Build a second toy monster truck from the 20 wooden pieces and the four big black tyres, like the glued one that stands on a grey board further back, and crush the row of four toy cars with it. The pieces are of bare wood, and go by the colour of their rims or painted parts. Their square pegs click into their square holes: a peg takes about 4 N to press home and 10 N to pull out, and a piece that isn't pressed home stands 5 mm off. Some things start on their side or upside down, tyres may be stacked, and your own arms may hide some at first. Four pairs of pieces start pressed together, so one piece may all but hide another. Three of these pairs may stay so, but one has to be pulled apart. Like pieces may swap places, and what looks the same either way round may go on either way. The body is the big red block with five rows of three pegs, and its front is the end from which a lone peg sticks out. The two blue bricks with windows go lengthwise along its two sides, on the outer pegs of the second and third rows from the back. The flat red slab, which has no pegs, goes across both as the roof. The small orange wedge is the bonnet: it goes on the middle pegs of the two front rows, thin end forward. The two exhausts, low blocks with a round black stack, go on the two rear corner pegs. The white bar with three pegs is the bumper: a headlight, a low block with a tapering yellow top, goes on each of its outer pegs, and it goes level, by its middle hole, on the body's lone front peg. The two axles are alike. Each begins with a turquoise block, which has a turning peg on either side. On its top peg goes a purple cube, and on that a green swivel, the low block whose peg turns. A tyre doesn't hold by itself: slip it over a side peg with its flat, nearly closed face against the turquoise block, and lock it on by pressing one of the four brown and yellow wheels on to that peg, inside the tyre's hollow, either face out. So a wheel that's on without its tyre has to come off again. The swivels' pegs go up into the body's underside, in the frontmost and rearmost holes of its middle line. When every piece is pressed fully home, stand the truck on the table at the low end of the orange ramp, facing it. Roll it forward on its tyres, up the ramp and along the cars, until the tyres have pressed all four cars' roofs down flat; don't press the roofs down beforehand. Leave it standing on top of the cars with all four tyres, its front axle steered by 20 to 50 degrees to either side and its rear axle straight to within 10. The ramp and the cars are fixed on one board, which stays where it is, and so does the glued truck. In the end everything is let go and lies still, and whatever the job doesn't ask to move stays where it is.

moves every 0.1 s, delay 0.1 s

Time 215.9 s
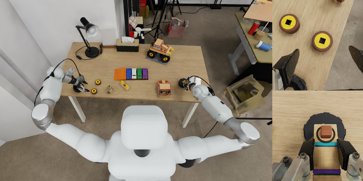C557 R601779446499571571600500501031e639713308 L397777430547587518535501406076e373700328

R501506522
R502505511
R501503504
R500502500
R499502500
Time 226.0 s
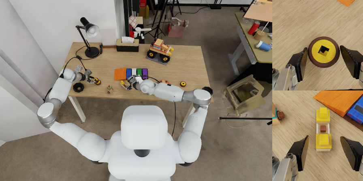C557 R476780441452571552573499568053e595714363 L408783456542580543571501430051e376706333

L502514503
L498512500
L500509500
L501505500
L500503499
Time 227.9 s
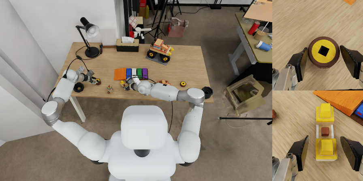C557 R471791446452571552573500568053e588715366 L410789458542580543571501430051e378708336

R494513508
R497507505500501500466
R499503502500500500466
R500501500500500500475e499496501
R500501500500500500489
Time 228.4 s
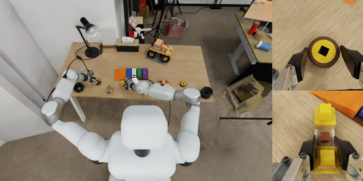C557 R469794449452571552574500567031e584717367 L410789458542580543571501430051e378708336

R500501499500500499489
R500501499500500500489
hold
hold
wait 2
R500494499 L500500500500500500517
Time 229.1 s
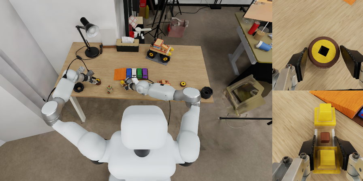C557 R469794449452571553574500567031e584715368 L410789458542580543571501430051e378708336

R500489499 L500501500500500500517
R513474504500505500490 L500501500500500500513
R525462509501510500490 L499500501500500500505
R539459513502515500490 L494489496
R547465512501519500490e523485491 L490478491
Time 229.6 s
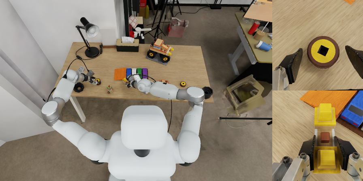C557 R477785451459571557581500559031e588712366 L410789457542580543571500429067e378708336

R553470512500521500490e523488490 L486464489
R554471513501521500490 L488457488
R556476514501521501490 L490452490
R557481514501522501490 L491450491
R559487515501523500490 L496468496
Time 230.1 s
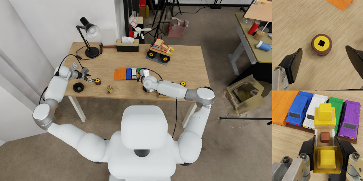C557 R506774457484572568597499524031e599709362 L404770451542580542571500430067e373702329

R558490514501523500490e508511494 L499488500
R560494515501524500490e506515494
R562499515500524501490
R562503515500524501490
R563505515500524500490
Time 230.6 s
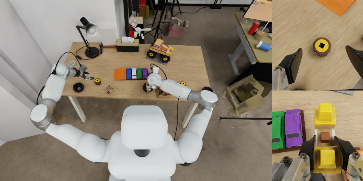C557 R537771464514571569598499481031e602712359 L403765451542580543571501430067e373700327

R559511514500523500490
R556514514501522500490 Le500493500
R553518512500521500490 Le500492500
R553521512500520500490
R551523512500520500490 L501499501
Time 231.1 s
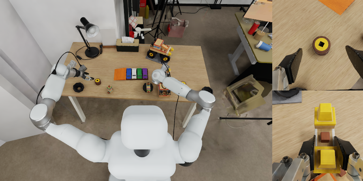C557 R566778470539571559583499445031e600716360 L403765451542580543571500430067e373698327

R551524511500520500490
R536525508500514500490
R522526504500508500490
R509521502500503500490
R503515501
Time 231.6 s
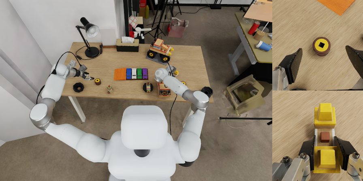C557 R584791474552571548568500427031e594721362 L403765451542580543571501430067e373698327

R501506501 Le500494500
Le500494500
hold
hold
hold
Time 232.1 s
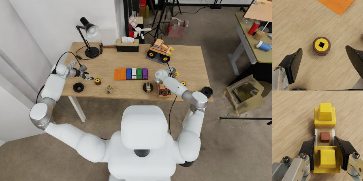C557 R584794474552571547568499427031e593723362 L403765451542580543571501430067e373697327

hold
hold
hold
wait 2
R500500500500500500518
R500500500500500500518
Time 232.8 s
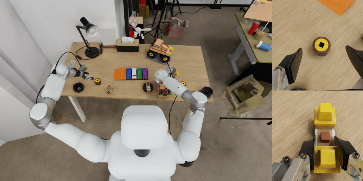C557 R584794474552571548568499427032e593723362 L403765451542580543571500430067e373697327

R500500500500500500514
hold
hold
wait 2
R497496497
R494491495
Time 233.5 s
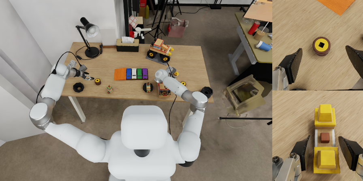C557 R584794474552571547568499427047e594722362 L403765451542580543571500430067e373697327

R493478487
R496468480501501500500
R511459476502502499515
R523457473501502499515
R536459469501503499514e539472478
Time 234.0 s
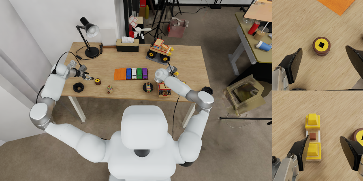C557 R586780465554570547566499425055e601717358 L403765451542580543571500430067e373697327

R537462467502503498507e538464476
R536471468502503497513
R533481471502503498511
R538488466501504498512
R545490460501504497507e530477465
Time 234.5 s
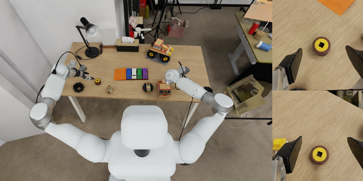C557 R605765449560567545560500420075e618703346 L403765451542580543571500430067e373697327

R542496463501504497514
R535502468501503498511
R534513467501503498511
R539521464501504498506
R538530464500504499510
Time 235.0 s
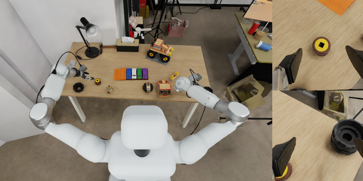C557 R626765432566562542554500416091e630699330 L403765451542580543571500430067e373697327

R537532465501504499508e514503470
R521520478500502499506e508499483
R506508491
R498499501
hold
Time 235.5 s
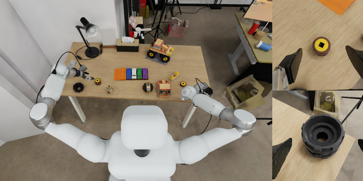C557 R638775421569561540550500413100e635700321 L403765451542580543571500430067e373697327

hold
R500504501
R502508502
R507515503
R510520504
R513519504
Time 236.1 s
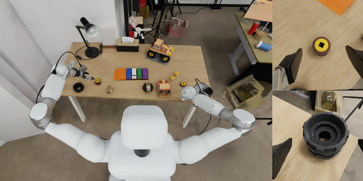C557 R639778423568561541551501414100e635701321 L403765451542580543571500430067e373697327

R515515505
R517514507
R517516508
R515514505e498498505
R512510503e498497504
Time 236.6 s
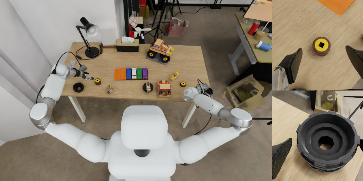C557 R645786427568561541551500414100e634703323 L403765451542580543571500430067e373697327

R507503502500500499477
R503501501500500500477
R501501499500500500483
R501501499500500500486
R501501499500500500486
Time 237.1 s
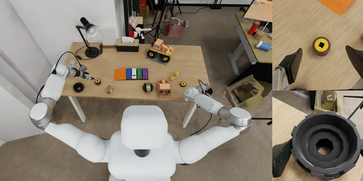C557 R648787428568561541551500414092e634702324 L403765451542580543571500430067e373697327

R501501499500500500486
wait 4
R500495499 L511498498502502498500
R500489499 L522496495504505495500
R485478502502498506490 L542493489506510490510
R470471504505496512490 L556490485508513486510
R452472506509494518490 L563490482509515484509
R440480506510492523490 L563491482509516484500
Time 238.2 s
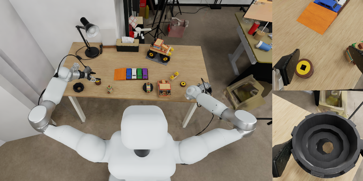C557 R640780427559567545553509416092e636701318 L422761447561567543559498420076e371700325

R436483505510491524490 L558493483508514486508
R437482505511492524490 L554493485507513487507e503519505
R437482505511492524490 L558491484508514486508e505522509
R438482504510492524490e505509478 L562489484509514485500
R439483503510492524490e504510481 L558492484508514486508
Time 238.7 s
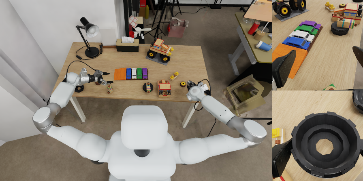C557 R608773429519575564551548429092e640701305 L452755439585541533537500407086e373708327

R438485503510492524490 L553492485507513487507
R439486501510492524490 L551492487507512487507
R439485501510492523490 L553491487508512487500e519528521
R440486501509493523490 L553492487508513487506e523531523
R438487501509492524490 L551491487507512486505
